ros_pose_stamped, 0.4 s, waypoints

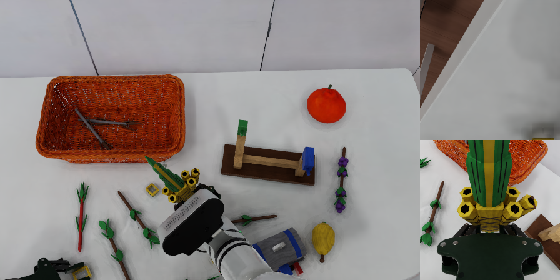R 388 31 80, 71 36 -60, 60 -76 25, 24. L 258 230 22, 39 -69 -61, 87 49 0, 22. Camera 110 -6 764, 50 -1 -87, -2 -100 0
right_pose: {position: {x: 0.3885, y: 0.0313, z: 0.0796}, orientation: {x: -0.827, y: -0.342, z: -0.445, w: 0.036}}
right_gripper: {position: 0.0239}
left_pose: {position: {x: 0.2582, y: 0.2296, z: 0.0223}, orientation: {x: 0.453, y: 0.776, z: -0.222, w: 0.380}}
left_gripper: {position: 0.0218}

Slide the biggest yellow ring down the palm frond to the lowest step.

right_pose: {position: {x: 0.3885, y: 0.0312, z: 0.0796}, orientation: {x: -0.826, y: -0.343, z: -0.445, w: 0.036}}
right_gripper: {position: 0.0000}
left_pose: {position: {x: 0.2871, y: 0.1843, z: 0.1709}, orientation: {x: 0.421, y: 0.767, z: -0.231, w: 0.425}}
left_gripper: {position: 0.0000}
